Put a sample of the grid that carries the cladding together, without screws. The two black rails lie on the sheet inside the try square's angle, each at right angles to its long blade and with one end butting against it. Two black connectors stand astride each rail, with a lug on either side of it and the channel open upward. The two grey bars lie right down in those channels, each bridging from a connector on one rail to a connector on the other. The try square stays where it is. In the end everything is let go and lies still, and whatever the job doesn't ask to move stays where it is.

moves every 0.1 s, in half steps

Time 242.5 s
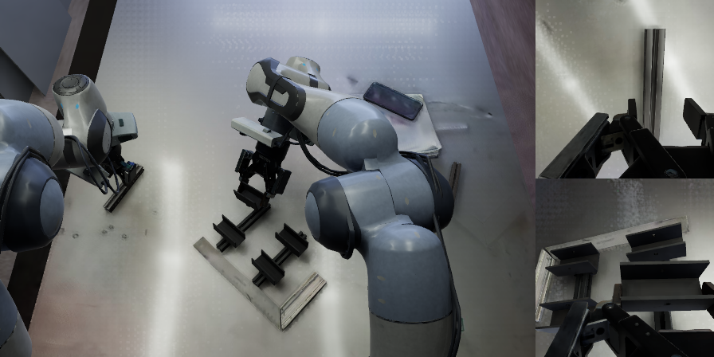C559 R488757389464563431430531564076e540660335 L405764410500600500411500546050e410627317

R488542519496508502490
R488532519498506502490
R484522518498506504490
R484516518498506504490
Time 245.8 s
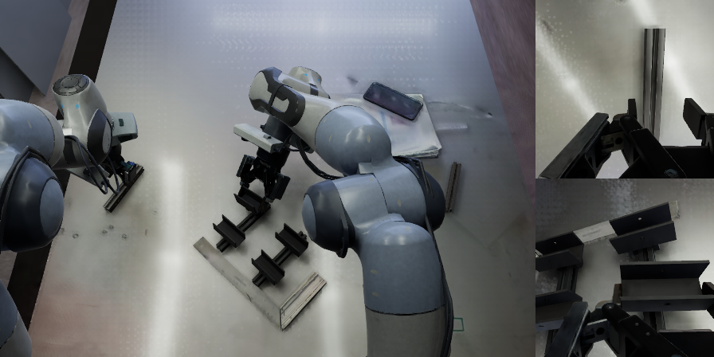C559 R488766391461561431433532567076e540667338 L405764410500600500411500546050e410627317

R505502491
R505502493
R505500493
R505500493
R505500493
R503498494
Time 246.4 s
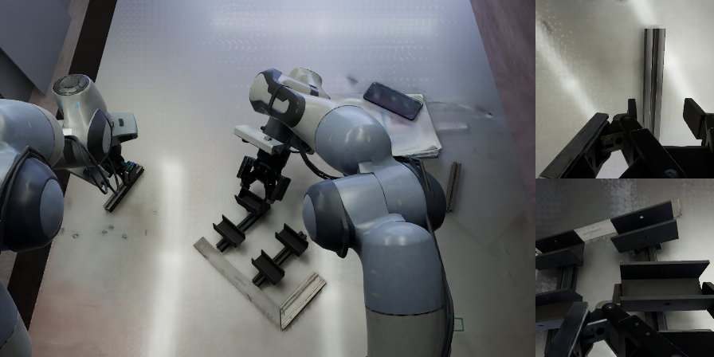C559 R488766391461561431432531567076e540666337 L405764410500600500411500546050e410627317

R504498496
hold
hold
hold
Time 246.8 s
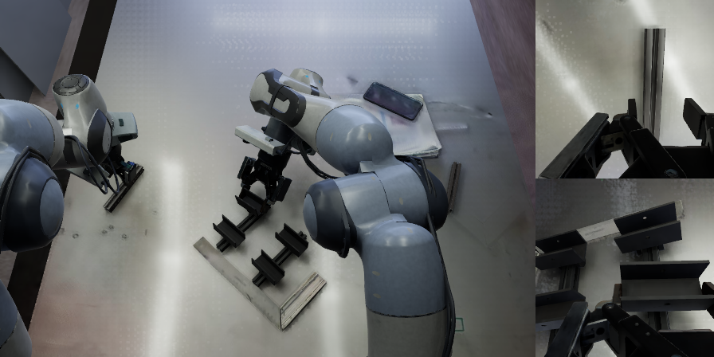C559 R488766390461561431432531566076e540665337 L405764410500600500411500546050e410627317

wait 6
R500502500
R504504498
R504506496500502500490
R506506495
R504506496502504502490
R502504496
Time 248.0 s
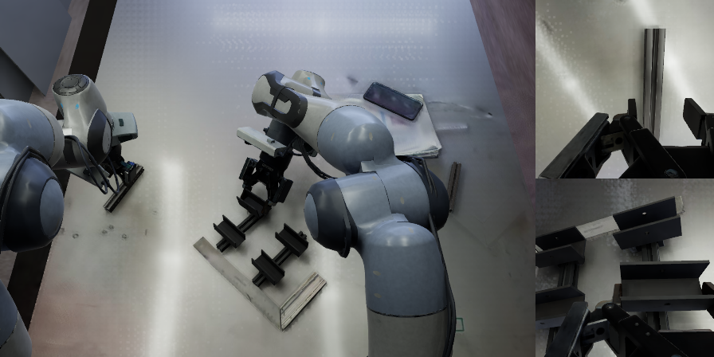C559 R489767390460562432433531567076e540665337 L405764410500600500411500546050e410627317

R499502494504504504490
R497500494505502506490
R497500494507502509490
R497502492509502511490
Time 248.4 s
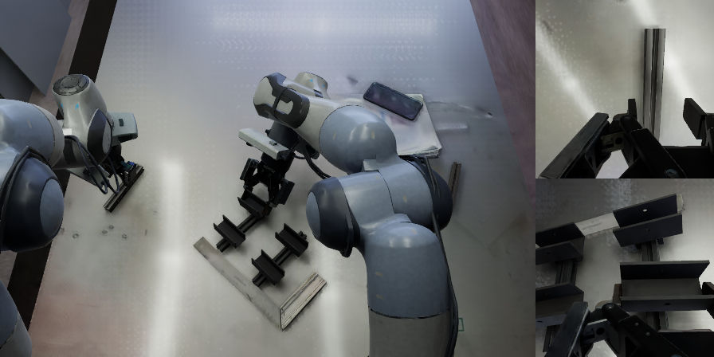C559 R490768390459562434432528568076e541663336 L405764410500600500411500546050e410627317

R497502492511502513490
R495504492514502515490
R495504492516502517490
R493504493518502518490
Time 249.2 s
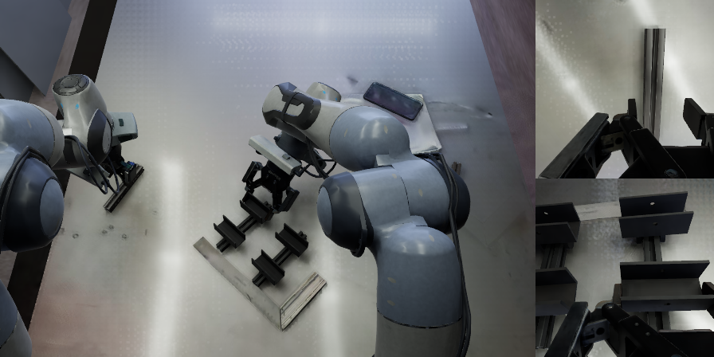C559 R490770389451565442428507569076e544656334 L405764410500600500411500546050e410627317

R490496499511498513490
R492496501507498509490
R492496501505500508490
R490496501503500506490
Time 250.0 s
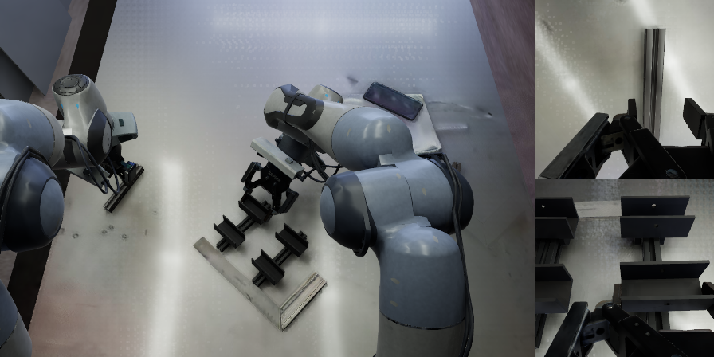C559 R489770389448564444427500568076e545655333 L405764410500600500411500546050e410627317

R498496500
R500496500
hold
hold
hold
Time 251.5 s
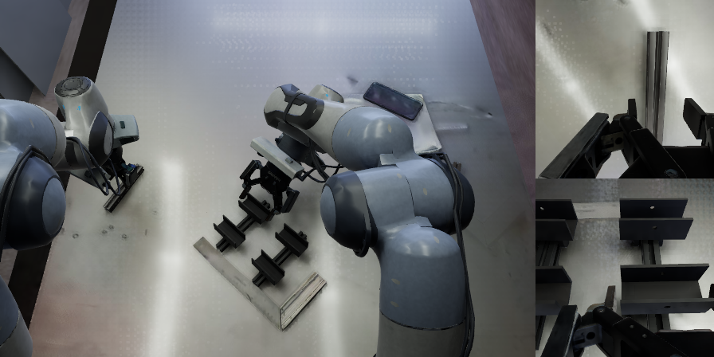C559 R489770389448564444427500568087e545654333 L405766409500600498412501547050e410627318

R502488504 L501532510
R507470505 L499534512
R509454509 L501534512
R513430511 L501532510
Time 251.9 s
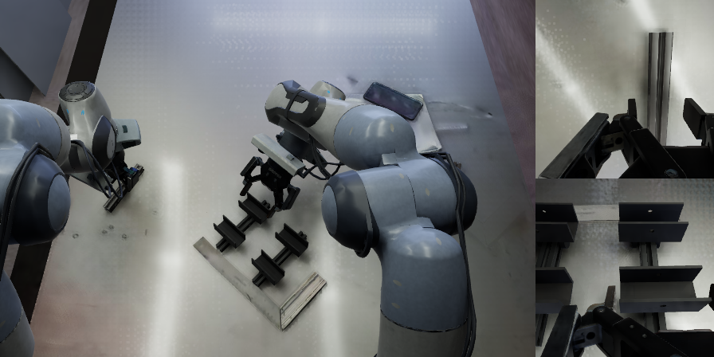C559 R489768390447565445427499568087e546653332 L405770409500600498412501547050e411629320

R518414514 L501530510
R532412517502500498500 L501526510
R544416520506502497500 L499522510
R570436521512502497462 L499518510
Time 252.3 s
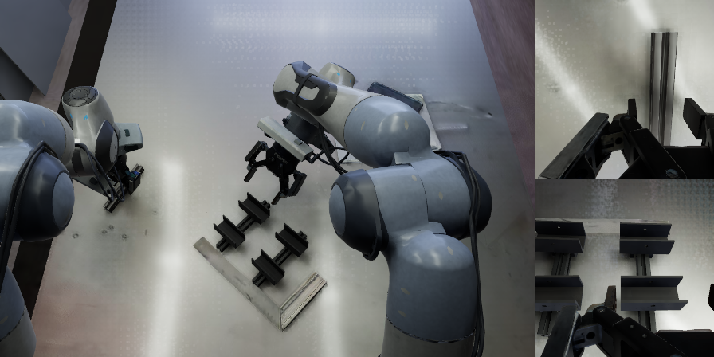C559 R493754393446566447427495568087e548647328 L405773409499600498412500547050e411631322

R594456517518500496462 L499514510
R630480513527498493463 L501512510
R654496513537496492480 L501510510
R674504513543494488500 L501508510
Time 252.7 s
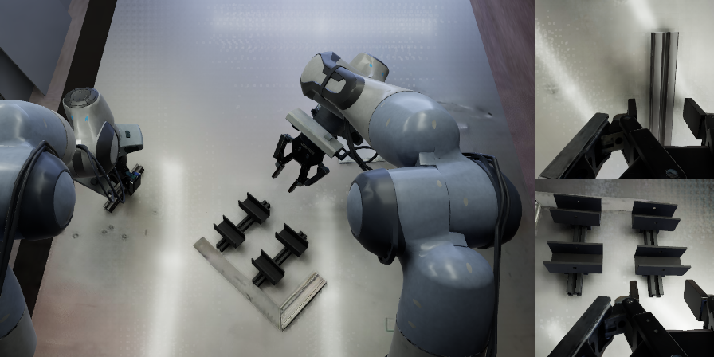C559 R510749398445572458428485568049e553640323 L405774409499600498412500547050e411631323

R682504510545492483500 L501506508
R684502510544490479500 L501506508
R682500512542488478500 L501506506
R680500514540488476500 L502504502
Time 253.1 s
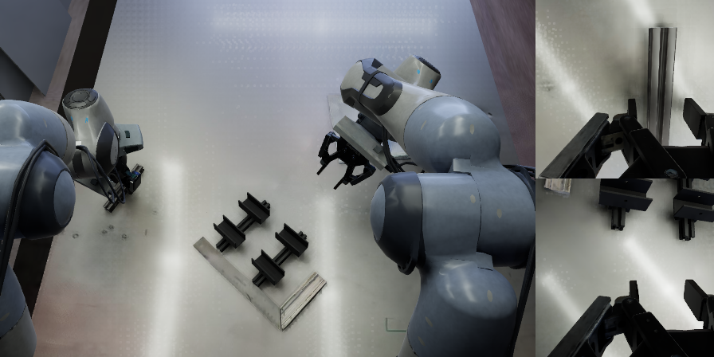C559 R537750401451584475425475561049e559632315 L405775410499600500412500547050e411632323

R679500516538486474500
R681502518533484471500
R681502520531484469500
R679500522527482467500
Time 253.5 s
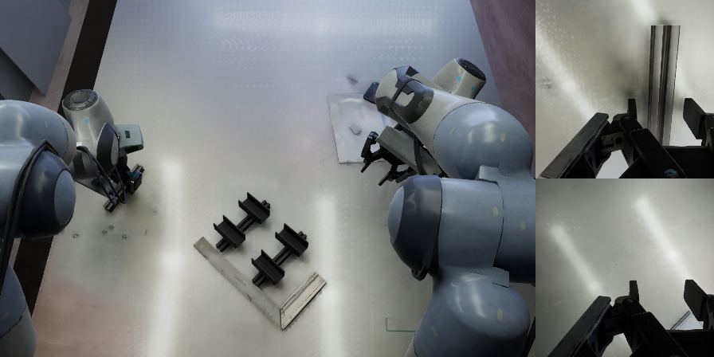C559 R565750404463592489419474552049e563629311 L406775410500600500411500546050e411632324

R679500524525482465500
R679498524518482464500
R680498526516482462500
R674500527512480463500
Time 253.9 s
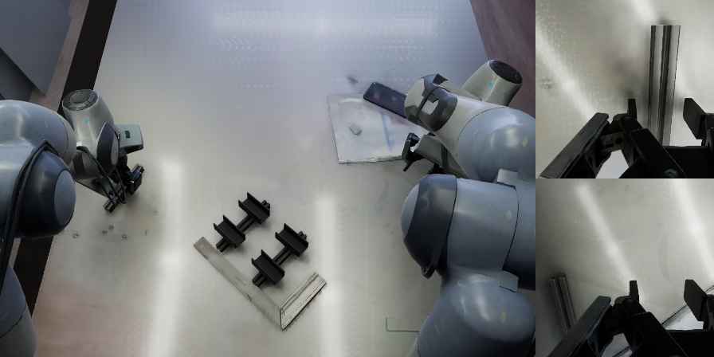C559 R591750406479598498412482544049e566629309 L406775410500600500411500546050e411632324

R670502533508480463500
R650518535503482468500
R633536539501484470500
R600556538498488476500
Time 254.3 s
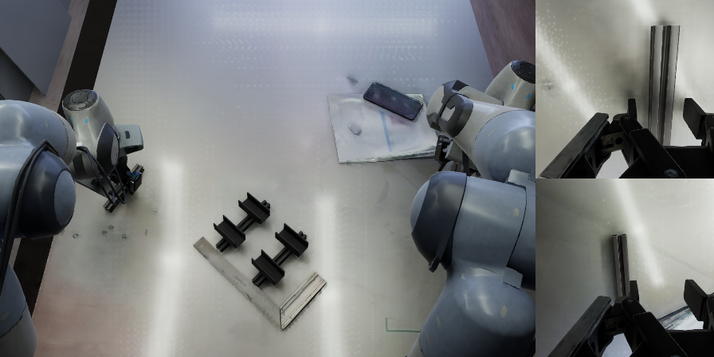C559 R611751407493600501408493537049e569630311 L406776410500600500411500546050e411632324

R578566536496490480500
R552566533497492486500
R535560529497492488500
R527546525497494490500
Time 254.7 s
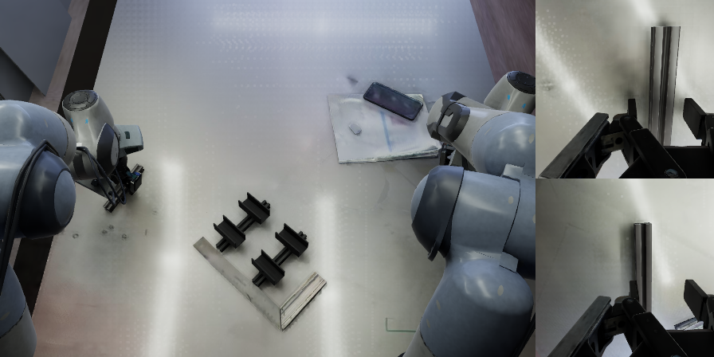C559 R617760408497600501407497536049e571635316 L406776410500600500411500547050e411632324

R523534524497494492500
R520520522497496492500
R518512522497496492500
R518508522497496492500
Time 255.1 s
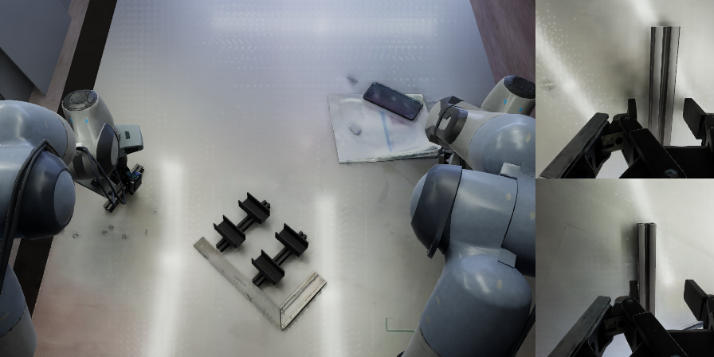C559 R617763408497600501407497536049e572637317 L406775410500600500411500546050e411632323

R518508522497496492500
R518508522497496492500
R518508522497496492500
R516508520497496494500
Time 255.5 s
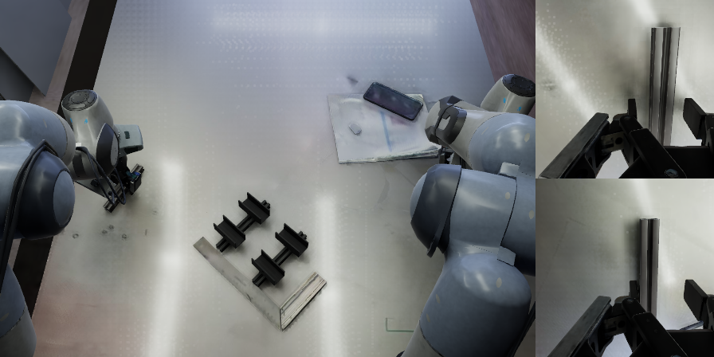C559 R618763410499600500406499534049e572638318 L406775410500600500411500546050e411631323

R512506515
R507502507
hold
R498494496
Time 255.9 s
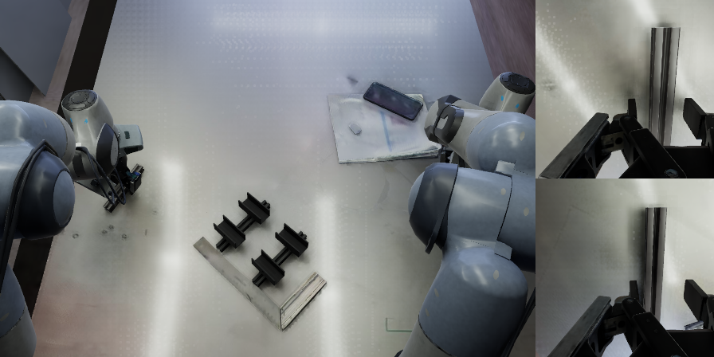C559 R620764412500600500406500533049e572640320 L406775410500600500411500546050e411631323

R495494494
R495494494
R495496494
R497496494
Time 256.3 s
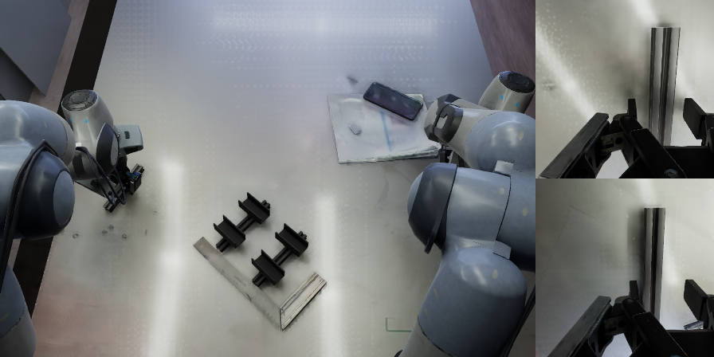C559 R620764412500600499406500533049e572640320 L406775410500600500411500546050e411631323

R497496494
R497496494
R497496494
R497496494
R497496494 L498500502500500500460
R497498494 L498500502500500500460
R497498494 L498502502500500500460
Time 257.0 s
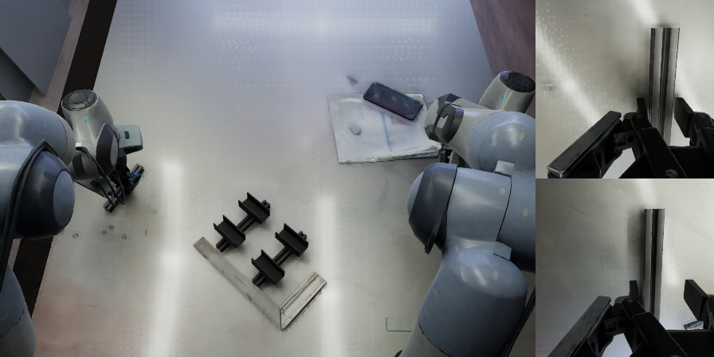C559 R619764411500600499406500534049e572639320 L405775410500600500411500546027e411631323

L500502502500500500467
L500502502500500500479
L500502502500500500479
L500502502500500500479
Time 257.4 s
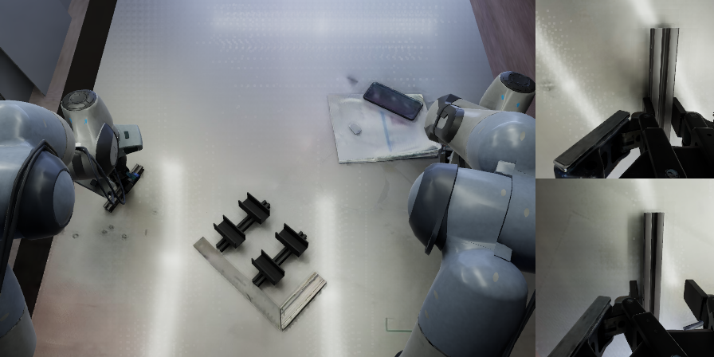C559 R619763411500600499406500534049e572639319 L405775410500600500411500546022e410631323

L502502502
R500502504 L502502502
R500502504 L500502502
R500502504 L500502502
R500502504 L500494502
R500502504 L500488502
R500502504 L500470502
R500502504 L500450502
R500502504 L504420500500504500490
L507396493
L529386485498516500490
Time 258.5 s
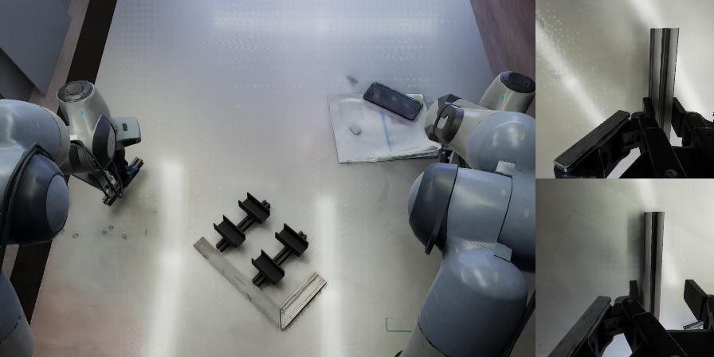C559 R619763411500600499406500534049e572639319 L407767411501600501412501547022e410628319

L544384475496528502490
L577402462496546504490
L599422450498560504490
L626450437499576506490
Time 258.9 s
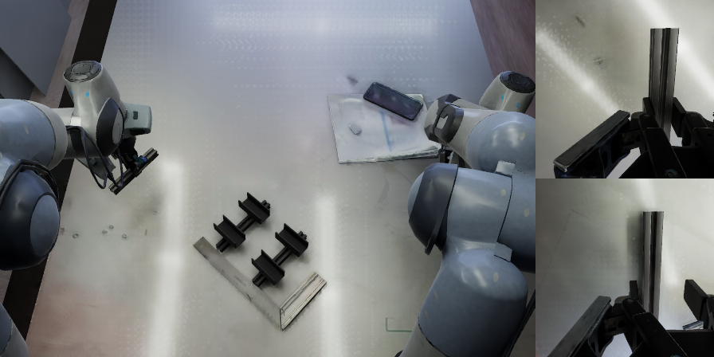C559 R619763411500600500406500534049e572639319 L420753409503600501425502566022e412622310

L642472429499586508490
L649484427499592508490
L650490429501596508490
L648490433503596508490
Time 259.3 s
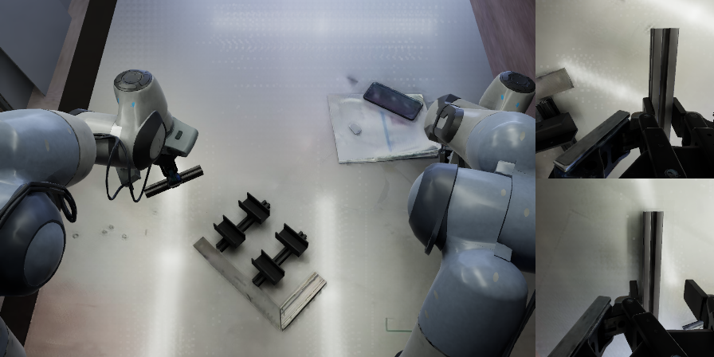C559 R619763411500600499406500534049e572639319 L446752399504600499462502592022e417620305

L644490437503598508490
L643488441505596508490
L643488443505598508490
L645488447505596508490
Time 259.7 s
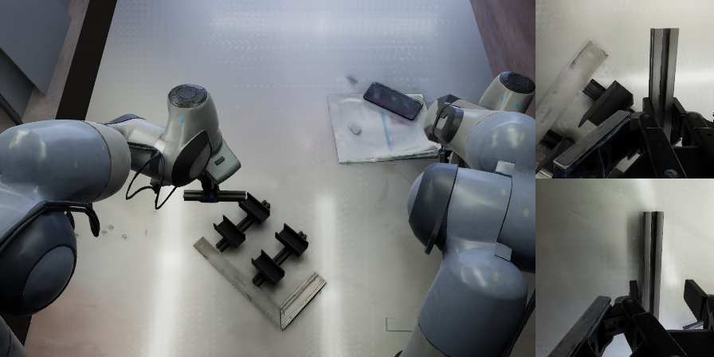C559 R619764411500600499406500534049e572639319 L471751389504600499511501599022e422620303

L648490453505596508490
L639498464505590508490
L628508473503582508490
L601524486503566508490
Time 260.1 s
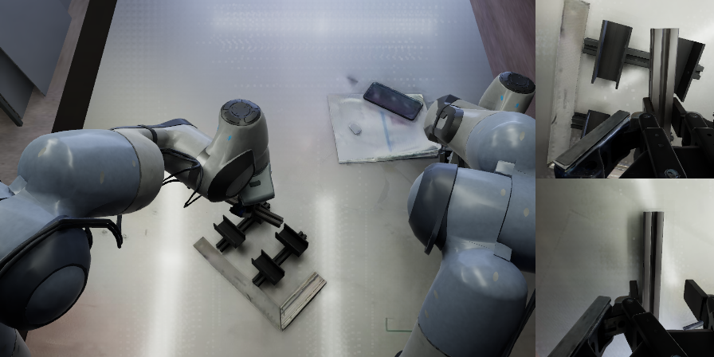C559 R619764411500600499406500534049e572639319 L493750379503600499553499585022e427621303

L580536496501554506490
L549540505501536506490
L527540513503522506490
L512532519503512506490
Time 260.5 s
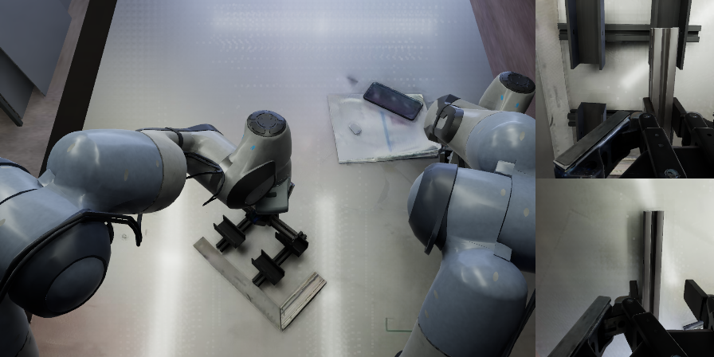C559 R619764411500600500406500534049e572639319 L501755377502600498567500575022e430624307

L506524521505508506490
L504514522506506503490
L504508522506504503490
L502502520506504503490
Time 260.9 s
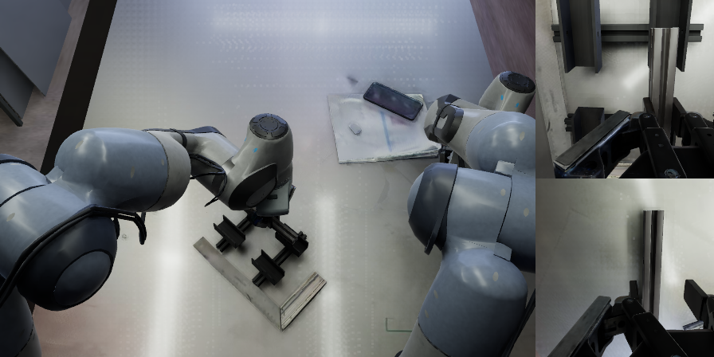C559 R619764411500600500406500534049e572639319 L502759377502600497568501573022e431626310

L502500520506504503490
L502500520506504503490
L502500520506504503490
L502500516
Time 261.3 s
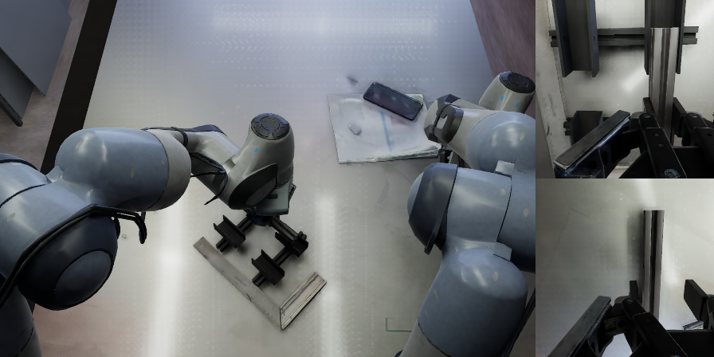C559 R619764411500600500406500533049e572639319 L502758378501600499570500572022e432626310

L501502512
L501504506
hold
hold
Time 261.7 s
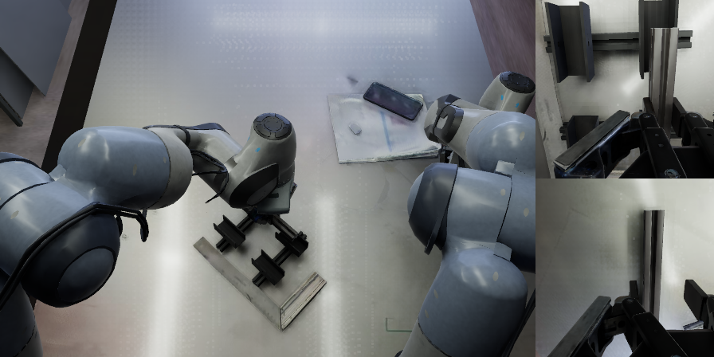C559 R619764411500600500406500534049e572639319 L502759379500600500570500571022e432627311

hold
hold
hold
hold
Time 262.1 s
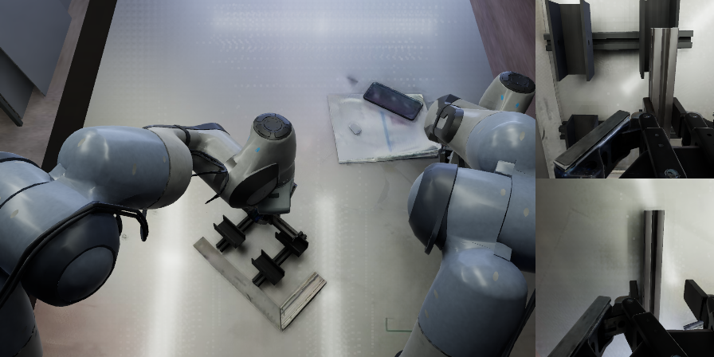C559 R619764411500600500406500534049e572639319 L502759379500600500569500572022e432627311

L500500500
L500502500500498500490
hold
L500504500
L500506500
L500508500
L500508500
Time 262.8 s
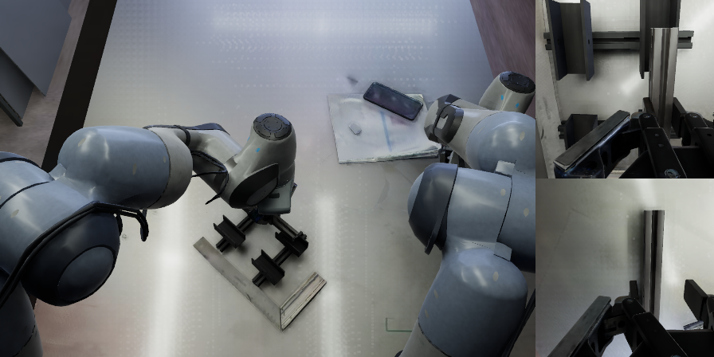C559 R619764411500600500406500534049e572639319 L502759379501600500569500573022e432627311

L500508500
L500508500
L500508500
L500508500
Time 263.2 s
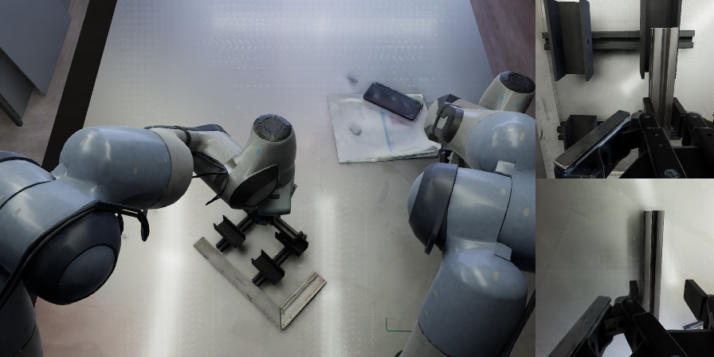C559 R619764411500600499406500534049e572639319 L502760379501600499569500573022e432627312

L500508500
L498508500
L498506500
L498506500
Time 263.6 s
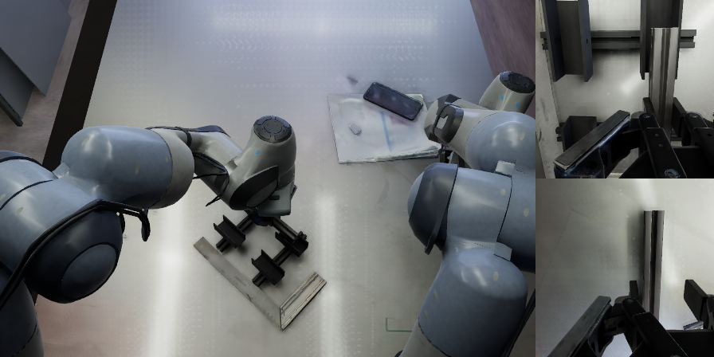C559 R619764411500600499406500534049e572639319 L502761379501600499569500573022e432628312

L498506500
L498506500
L498506500
L498506500
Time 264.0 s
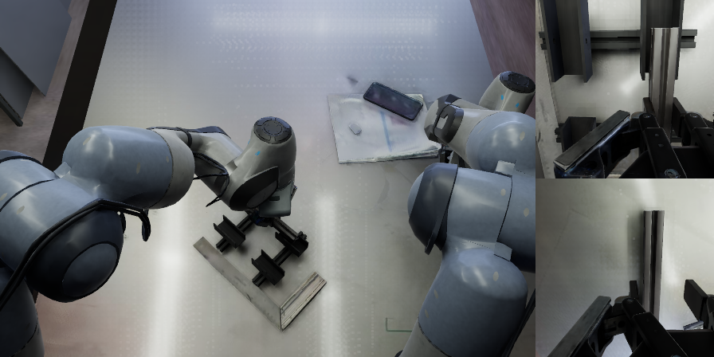C559 R619764411500600499406500534049e572639319 L502762379501600499569500573022e432628312

L498504500
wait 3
L498504502
L498506502
L498510502
L498514500
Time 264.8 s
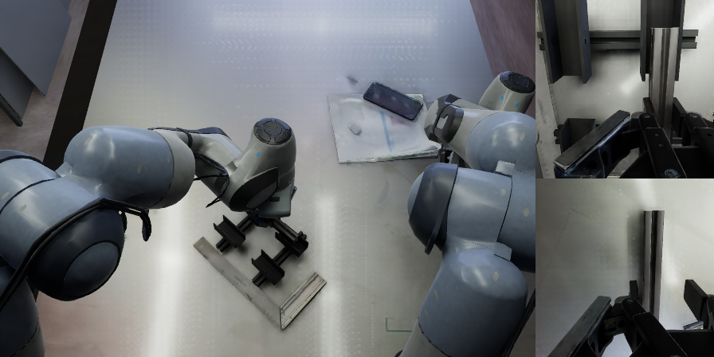C559 R619764411500600499406500534049e572639319 L502763379501600499569500573022e433629313

L498516500
L498516500
L498516500
L498516500
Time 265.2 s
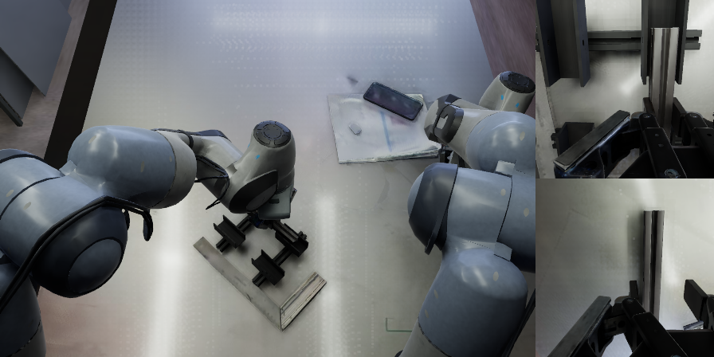C559 R619764411500600499406500534049e572639319 L502765379501600499569500573022e433629314

L498514500
L498512500
L498508500
L500506500
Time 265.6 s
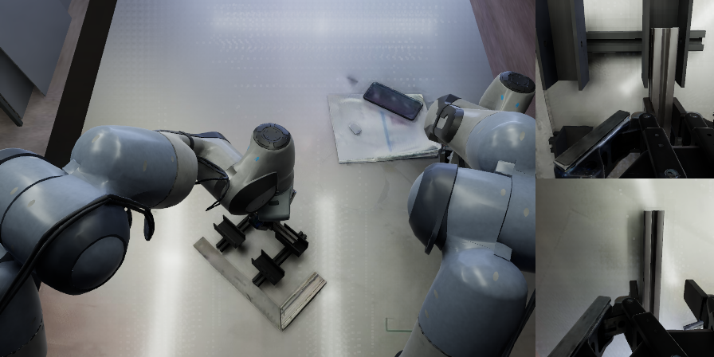C559 R619764411500600499406500534049e572639319 L502767379501600499569500573022e433630315

hold
hold
hold
hold
L500500500502500502519
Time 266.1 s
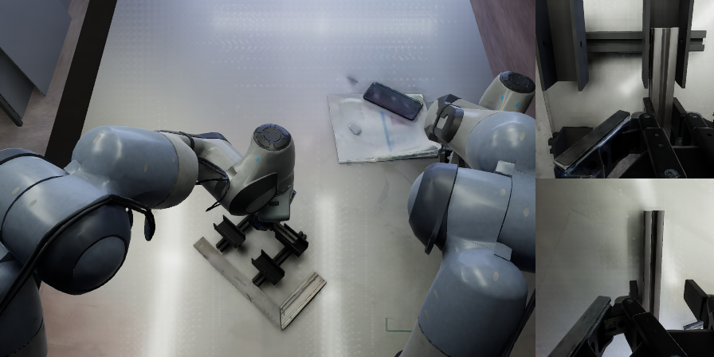C559 R619764411500600499406500534049e572639319 L502767379501600499569500573022e434630315

L500500500500500502519
L500498500500500500519
L498498500500500500511
hold
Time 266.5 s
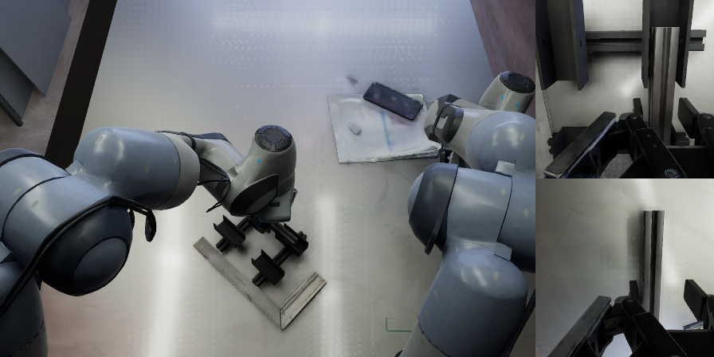C559 R619764411500600499406500534049e572639319 L502767379500600500569500573040e434630315

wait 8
L500494500
L498490500500498500500
L494478501500488500500
L490468499500476500500
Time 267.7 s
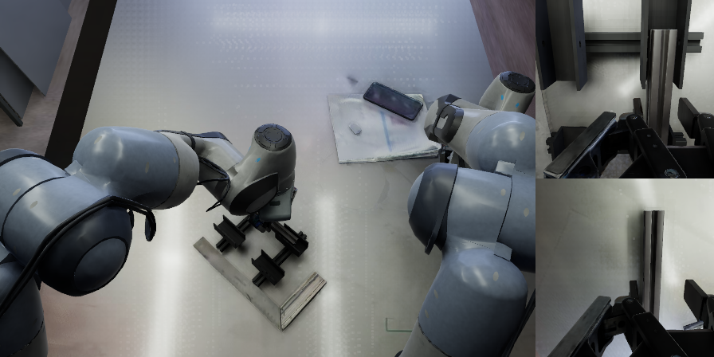C559 R619764411500600499406500534049e572639319 L502767380500600500568500573040e434630315

L480466500498456500510
L471466495498442500510
L461476490496422500509
L454484485494410501500
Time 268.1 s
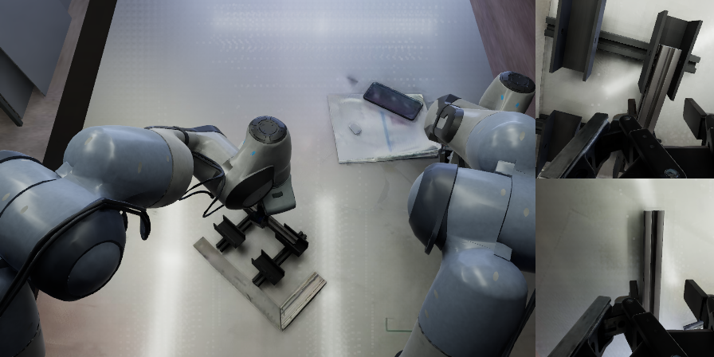C559 R619764411500600499406500534049e572639319 L499762383500600503542498591050e433628312

L450492481494400499500
L450494479494396499500
L452494481494394499500
L454494483496392496500
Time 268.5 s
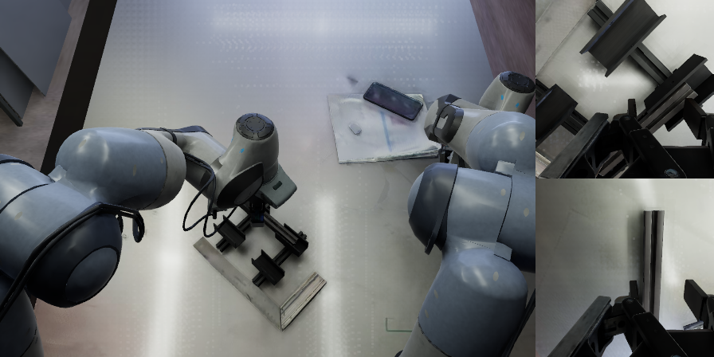C559 R619764411500600499406500534049e572639319 L493762383499600501498499600050e432627310

L458494484498396496500
L460494484498398496500
L466494483498412496500
L472496483498424496500
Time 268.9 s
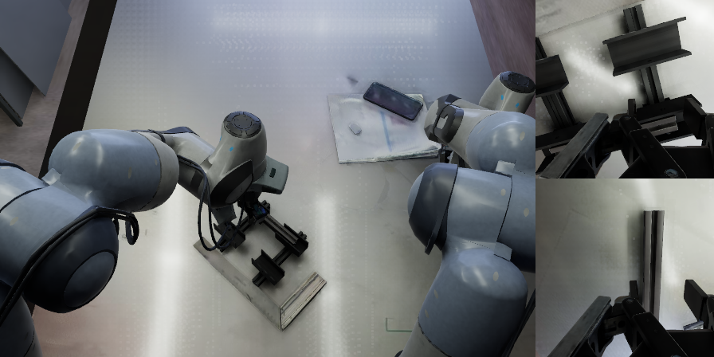C559 R619764411500600499406500534049e572639319 L486761384498600501445498584050e431625308

L480496482498446496500
L486496481497460494500
L494498482497476494500
L498498482497486494500
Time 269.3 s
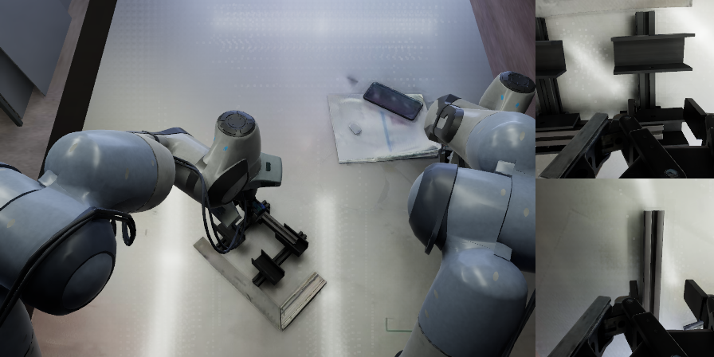C559 R619764411500600499406500534049e572639319 L484761384498600501431498572050e431624307

L500498482498492496500
L500498482498494496500
L500498482498494496500
L500498482498494496500
